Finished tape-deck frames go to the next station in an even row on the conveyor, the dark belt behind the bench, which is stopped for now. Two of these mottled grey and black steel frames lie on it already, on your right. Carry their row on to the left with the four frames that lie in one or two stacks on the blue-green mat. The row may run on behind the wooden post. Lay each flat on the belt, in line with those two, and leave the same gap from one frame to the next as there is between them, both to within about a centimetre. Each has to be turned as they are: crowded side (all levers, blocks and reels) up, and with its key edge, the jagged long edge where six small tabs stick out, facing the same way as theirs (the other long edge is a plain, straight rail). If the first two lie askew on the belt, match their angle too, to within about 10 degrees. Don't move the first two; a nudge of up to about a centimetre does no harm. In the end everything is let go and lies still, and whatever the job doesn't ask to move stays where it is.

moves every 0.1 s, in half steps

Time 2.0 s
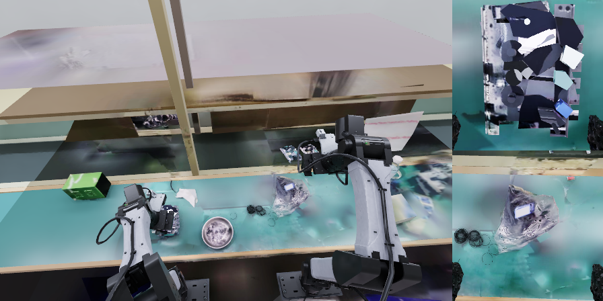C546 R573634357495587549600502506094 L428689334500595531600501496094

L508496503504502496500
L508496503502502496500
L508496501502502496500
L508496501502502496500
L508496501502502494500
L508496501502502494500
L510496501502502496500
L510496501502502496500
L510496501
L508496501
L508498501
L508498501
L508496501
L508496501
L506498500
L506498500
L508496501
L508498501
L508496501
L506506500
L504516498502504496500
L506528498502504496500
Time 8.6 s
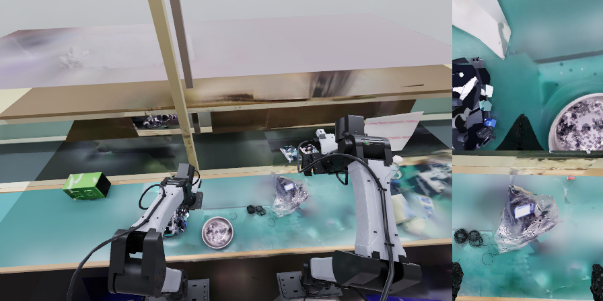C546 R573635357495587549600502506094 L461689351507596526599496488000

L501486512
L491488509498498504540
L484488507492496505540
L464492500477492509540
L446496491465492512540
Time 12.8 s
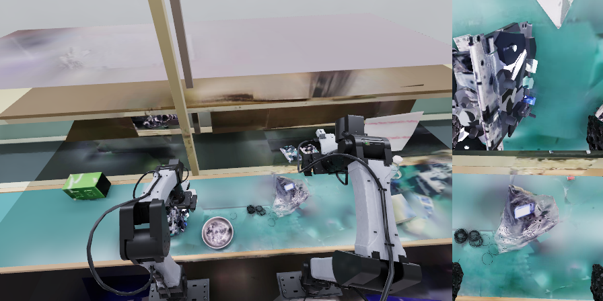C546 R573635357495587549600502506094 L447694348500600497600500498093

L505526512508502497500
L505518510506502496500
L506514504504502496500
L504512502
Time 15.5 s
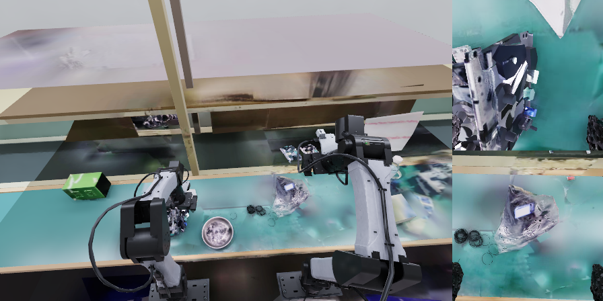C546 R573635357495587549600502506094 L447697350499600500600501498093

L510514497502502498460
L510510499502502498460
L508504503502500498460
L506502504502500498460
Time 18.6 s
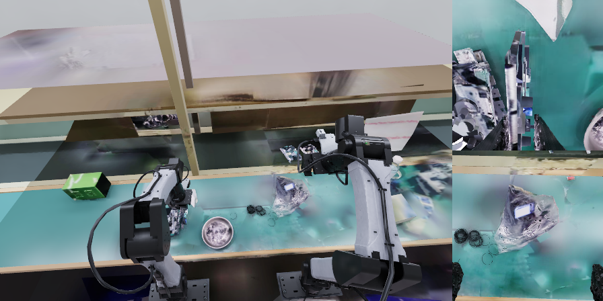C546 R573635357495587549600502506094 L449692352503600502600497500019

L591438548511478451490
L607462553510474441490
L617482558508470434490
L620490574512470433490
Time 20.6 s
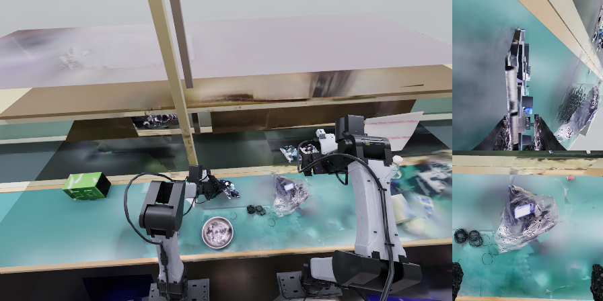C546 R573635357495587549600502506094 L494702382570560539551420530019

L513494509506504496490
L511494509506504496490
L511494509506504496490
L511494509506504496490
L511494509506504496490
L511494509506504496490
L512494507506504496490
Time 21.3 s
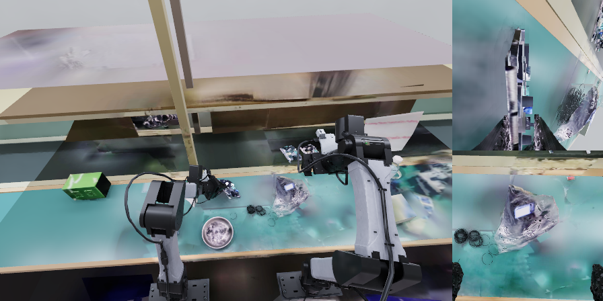C546 R573635357495587549600502506094 L494702383571559539551419530019

L510494507506504496490
L508494504
L506494502
L506494502
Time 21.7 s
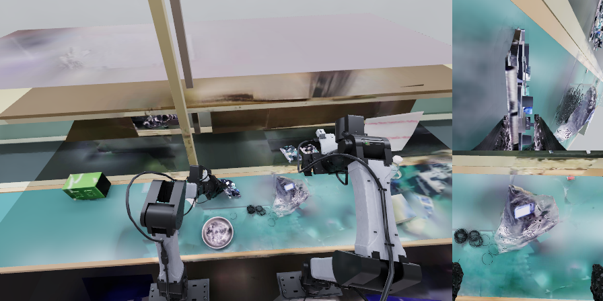C546 R573635357495587549600502506094 L495702383572558539550418529019

L504494502
L504494502
L504494502
L504494500
L504494502
L504494502
L504494502
L504494500
L504494500
L504494500
L504496500502502500540
L504496500502502500540
L502498502502500500540
L500496504502500500513
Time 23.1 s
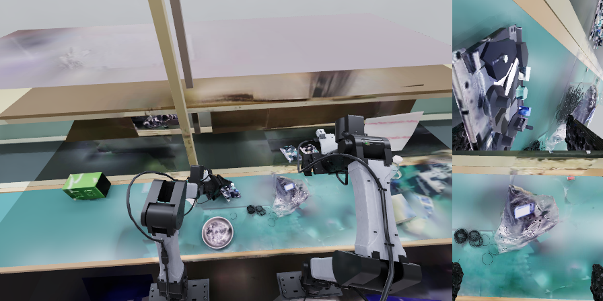C546 R573635357495587549600502506094 L496702383572558539550418528066

L498496504502500500506
L498496502
L498494504
L498494504
L492494501
L488494499
L476494492
L465496486
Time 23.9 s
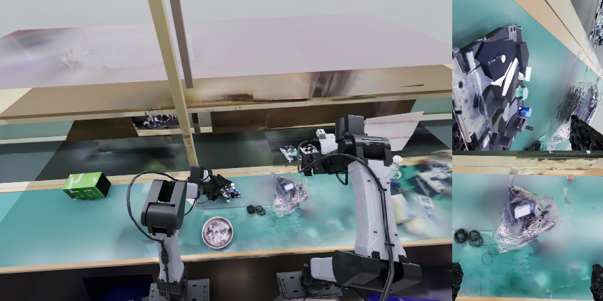C546 R573635357495587549600502506094 L495703382572558539551418528069

R488510503500498500500 L453488475
R478518507500496500500 L442476470
R445542515498490500500 L446440471
R420558523500488500500 L454408471
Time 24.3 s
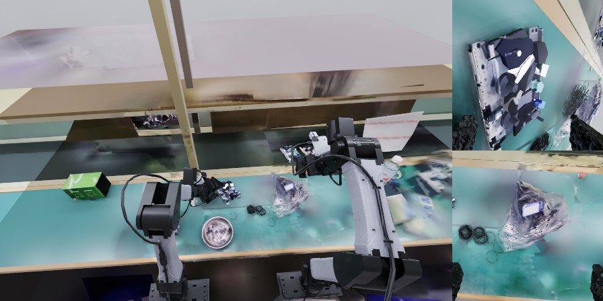C546 R567640358492589545599503512094 L488702380571558539550418528069

R398572530504486498500 L449394459505504508524
R389576539508488499500 L437398446503506516524
R387576547512488499500 L414420428504506534512
R384576555514490501500 L397442413503508548500
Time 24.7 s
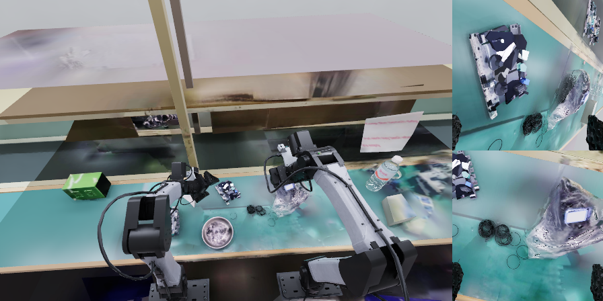C546 R547655360486590541596503527094 L479688374567561541558422523093

R382582561514490501500 L382472394502510562500
R378592562512490501500 L373492386499514572500
R376592562512488503500 L369504377497516578500
R374590562512488503500 L370512372495518580500
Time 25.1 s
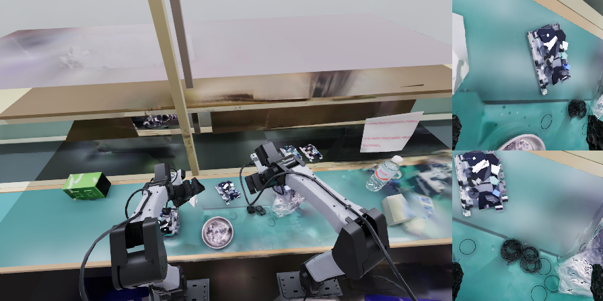C546 R526671366482590539592502538094 L460684362547577543581443515093

R376592560514488503500 L372518366491520580500
R378596556514488505500 L372520364487520579500
R401598548512490505500 L384524374485520573500
R419596543512492505500 L393526383484520567500
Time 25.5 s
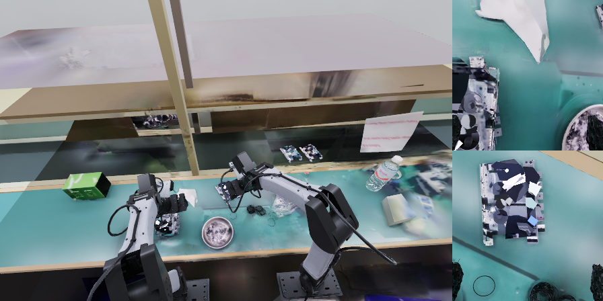C546 R509686371478590538589502546094 L444685349522588542595471509093

R446584535512496503500 L416532400484518555500
R460576526510498503500 L431536415485514545500
R477554519510502503500 L456534437486510531500
R487540515508502503500 L469526458491506521500
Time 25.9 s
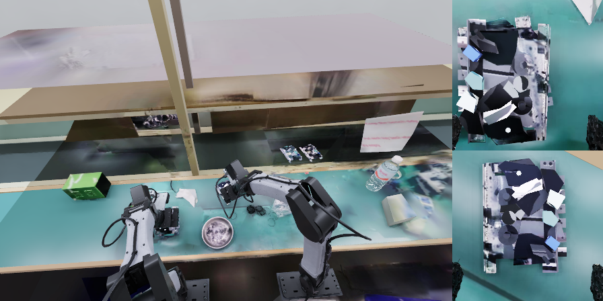C546 R503700374476589539587502549094 L434692337506593535600493502093

R493524512506504502500 L478510475495502516500
R496516508 L481502481499498512500
R498514504 L485498483499496510500
R500516500 L487498483499496508500
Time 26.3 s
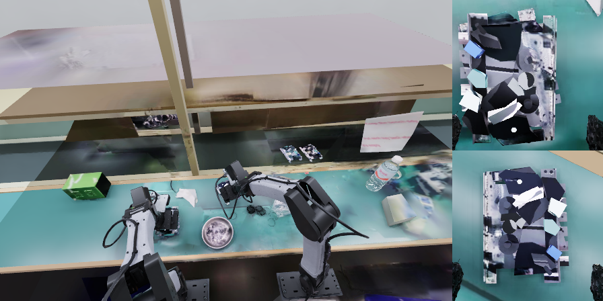C546 R502700376474587542587502549094 L433693336504594535600496500093

R502516498 L487494483497496508500
R504518498 L487494483497496508500
R502518498 L487494481498496506500
R504518498 L489494483498496506500
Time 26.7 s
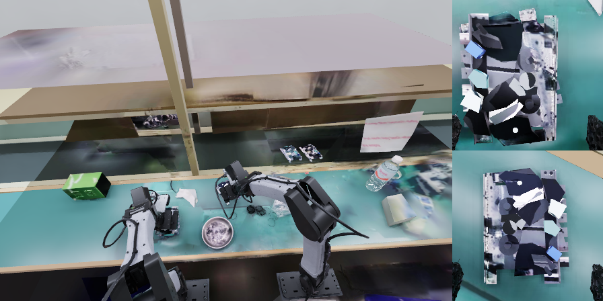C546 R501700376474587542587503549094 L433693337504594535600496500093

R504518496 L489494483498494506500
R504518498 L489494483498494506500
R504518498 L489494483498494506500
R502518498 L489494483498494506500
R504518498 L489494483498494506500
R504518498 L489494483498494506500
R502518498 L491494483498496504500
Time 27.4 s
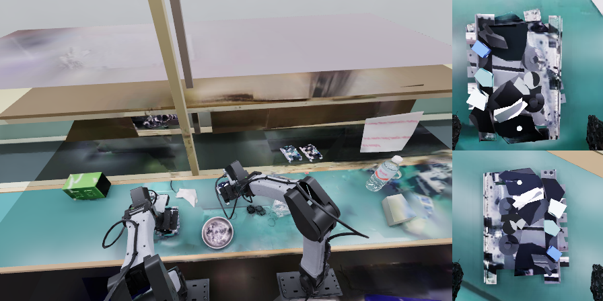C546 R501700376474587542587503549094 L431692336501594535600499500093

R504518498 L495498484
R504518498 L501504486
R504518498 L503506486
R504518498 L505504486
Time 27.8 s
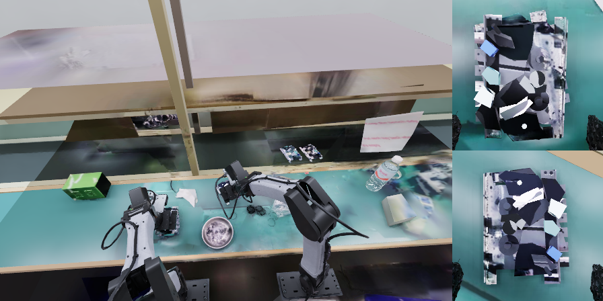C546 R501700376474587542587502549094 L431692336500593536600500502093

R504518498 L505504486
R502516496 L505506486
R502508498 L505504488
L505504488
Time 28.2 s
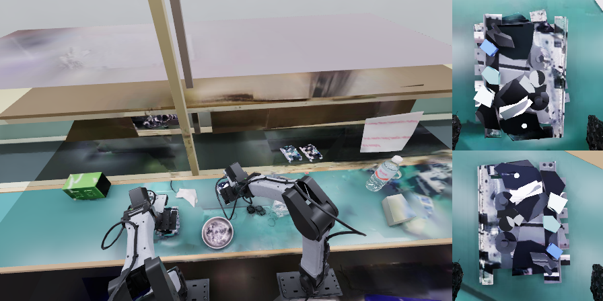C546 R502702376476588541588502548094 L431692336500593536600500502093

L505504488
L505504488
R488506501502496500500 L505514486
R478512505502492500500 L503524484496504500500
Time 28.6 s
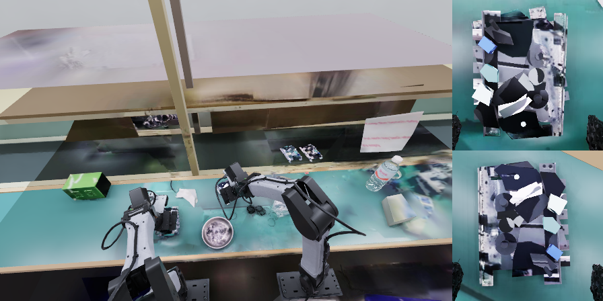C546 R502703376476588542588502548094 L431693335500594534600499501093

R478530503500492500500 L503534488
R484540505500492500500 L498536496
R488530505502494500500 L496526508
R490522503504494502500 L491520513506502502500
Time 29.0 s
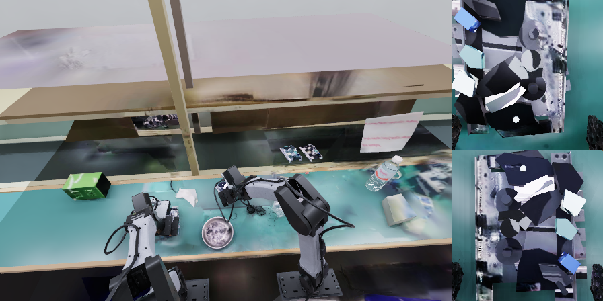C546 R500709376476588541587501549094 L432698332502595532600498500093

R492510501504494502500 L491510513506502502500
R494502502502494500500 L493508514
R494500502 L495506510
R494500500 L497506508
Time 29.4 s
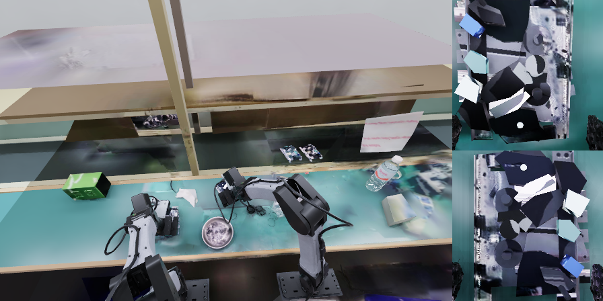C546 R500710376475588541587501549094 L431698333501594533600499500093

R494500500 L497508508
R494498502 L498508506
R494498502 L498508506
R494498502 L498508506
R494498502 L498508506
R494496502 L497506508
R494496502 L500506506
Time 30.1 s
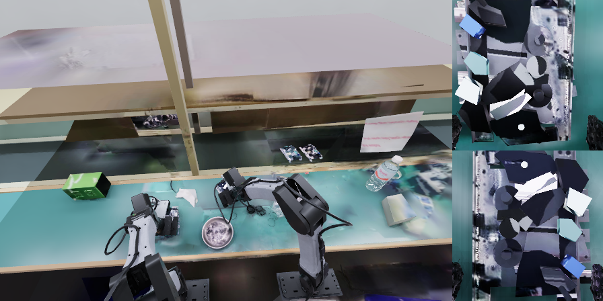C546 R500711376476588541587501550094 L431699333501594533600500500093

R494494502 L500504506
R494494502 L500504506
R494496502 L500504504
R494496502 L500504504
R494494502 L500504504
R494494502 L500504504
R494494502 L500504504
R494494502 L502504504
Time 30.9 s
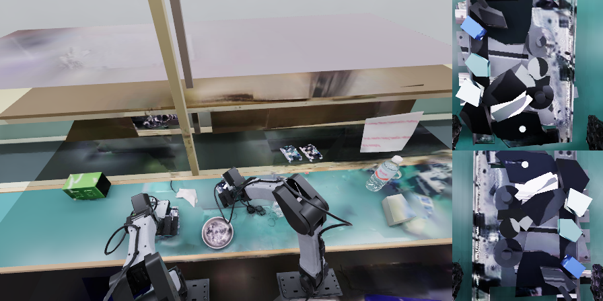C546 R500711376476588541586500551094 L431699333500594534600500500093

R494494502 L502502504
R494494502
R494494502
R494494502
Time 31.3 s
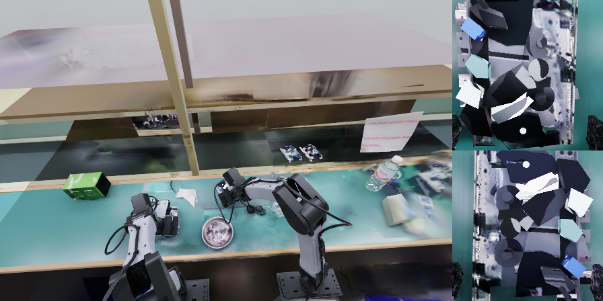C546 R500710376476588541586500551094 L431699334500594534600500500093

R494494502
R496496502
hold
hold
hold
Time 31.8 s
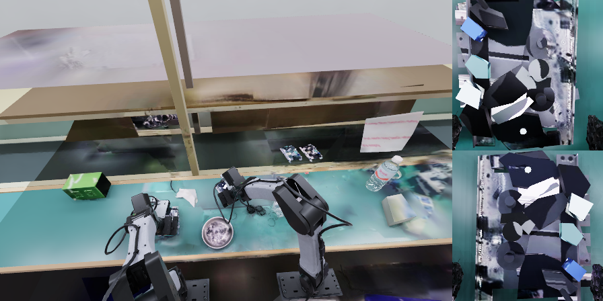C546 R499710376475588541586500551094 L431699334500594534600500500093

R500500500500500500460 L502500500500500498460
R500500500500500500460 L502500500500500498460
R500500500500500502460 L502500500500500498460
R500500500500500502460 L502500500500500498460
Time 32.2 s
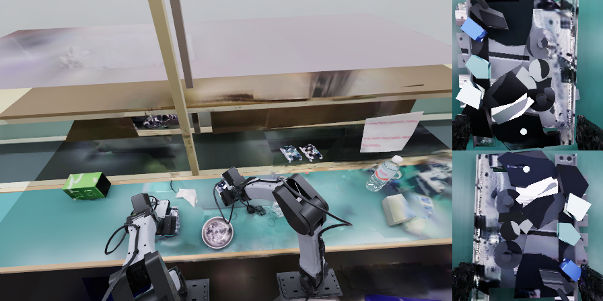C546 R499710376475588541586500551078 L431699334500594534600500500078

R500500500500500502460 L502500500500500498460
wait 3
R500490500 L502488500
R500478500 L502476500
R508450506 L510448507500506500490
R513422513500502502490 L517418513500510500490
R543406543500506502490 L545414543502532502490
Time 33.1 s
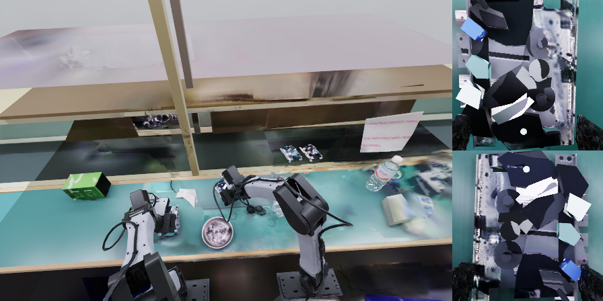C546 R499708376475589539585501552078 L432693335502594533600499497078

R573392575504510502490 L576424565502552502490
R606410601506514502490 L601456579500568502490
R620436604506512500490 L605478583498572502490
R620460600502510498490 L603484589500574504490
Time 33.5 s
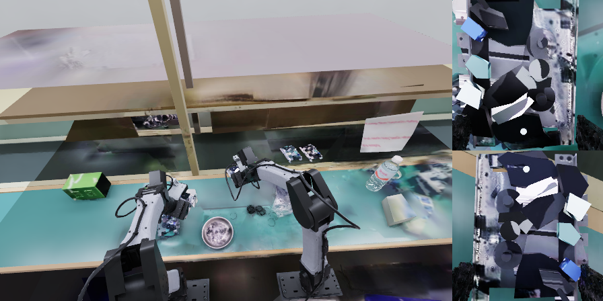C546 R516697393478587544590501543078 L447688349514595529593498463078

R612478597500506498490 L602480599504574504490
R608494601498506498490 L602476605506576502490
R610504597496506498490 L604476605506576502490
R610502595494506498490 L604484601506576502490
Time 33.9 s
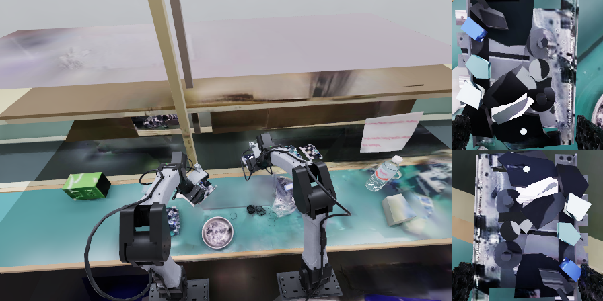C546 R534696412481587546593501537078 L464688367524594523572499430078

R610496597496506500490 L606490595504576502490
R602496593496506500490 L599518580502570502490
R597500582496506500490 L588542568500564502490
R582508565494504500490 L564566540498548502490
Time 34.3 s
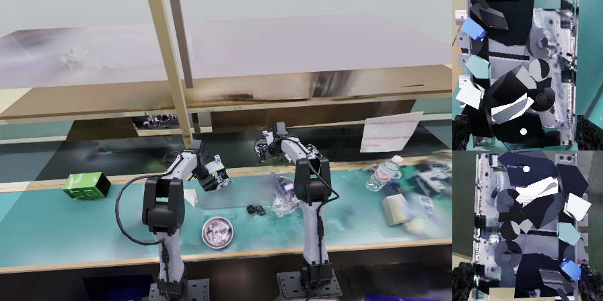C546 R552695431484586549595500531078 L479694383530594515544500410078

R571516553492504501490 L545576525498536502490
R556524536492502501490 L527566514502522500490
R545528525492502501490 L519554517508514499490
R528528508492500501490 L515536515508510499490
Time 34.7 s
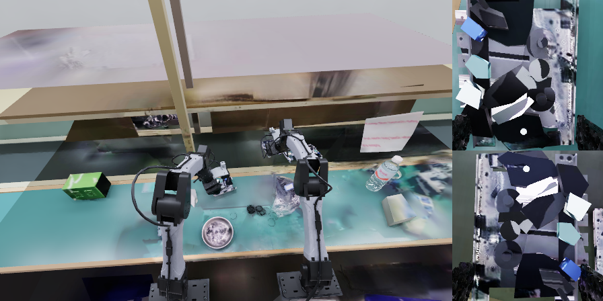C546 R561699439485587548596500529078 L482705384531595509535498406078

R516524501494500502490 L513530509506508498490
R508512495 L514518505504506498517
R506502496 L512510501502504500517
R506500498 L512504499500504500515
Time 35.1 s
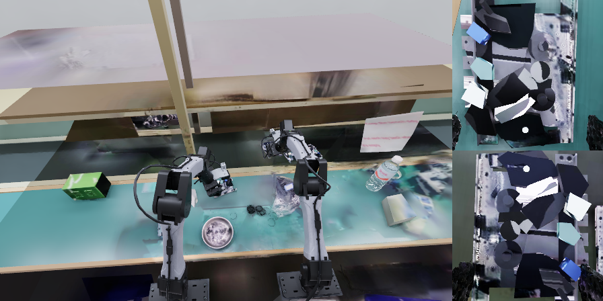C546 R561701439485587546596501529078 L482707386532594511534500406093

R506500498 L510506497
R506500498 L508506495
R508500499 L508506495
R506500498 L508506495
R508500499 L508506495
R508500499 L508506495
R508500499 L508506495
